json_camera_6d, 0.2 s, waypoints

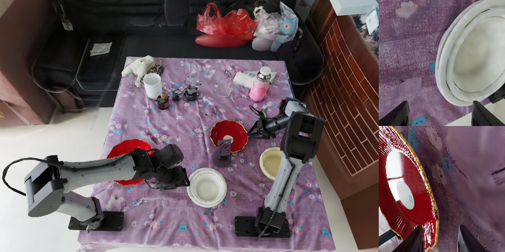R 287 41 1059, -67 39 63, 74 39 55, 31. L -31 220 861, 48 50 72, 87 -26 -41, 55. Camera 948, 0 -54 -84
{"right": {"position": [0.287, 0.041, 1.059], "rotation": [0.037, -0.834, 0.551, 0.739, 0.394, 0.547], "gripper": 0.031}, "left": {"position": [-0.031, 0.220, 0.861], "rotation": [0.012, -0.824, 0.566, 0.875, -0.265, -0.405], "gripper": 0.055}}

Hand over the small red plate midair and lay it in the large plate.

{"right": {"position": [0.283, 0.039, 1.057], "rotation": [0.033, -0.830, 0.556, 0.738, 0.396, 0.547], "gripper": 0.030}, "left": {"position": [-0.030, 0.194, 0.832], "rotation": [0.032, -0.838, 0.544, 0.832, -0.279, -0.479], "gripper": 0.056}}
